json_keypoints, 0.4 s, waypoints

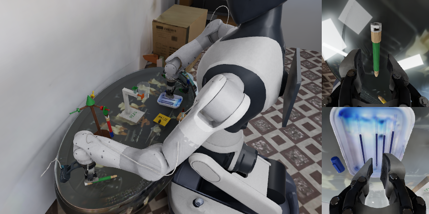R 383 -258 56, 1 1 -100, -15 99 0, 13. L 459 441 57, 8 7 -99, 69 -72 1, 39. Camera -47 700 958, 34 -64 -69, -89 -47 0
{"right": {"points": [382.3, -258.7, 175.6, 385.5, -274.1, 55.5, 380.8, -242.0, 55.7]}, "left": {"points": [448.7, 432.3, 176.0, 479.2, 419.7, 56.9, 438.3, 462.3, 56.6]}}

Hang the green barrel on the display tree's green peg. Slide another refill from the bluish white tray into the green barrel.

{"right": {"points": [382.2, -259.3, 134.9, 384.6, -274.5, 14.8, 380.0, -243.3, 14.9]}, "left": {"points": [443.8, 430.5, 135.5, 474.0, 416.9, 16.3, 433.0, 461.1, 16.1]}}
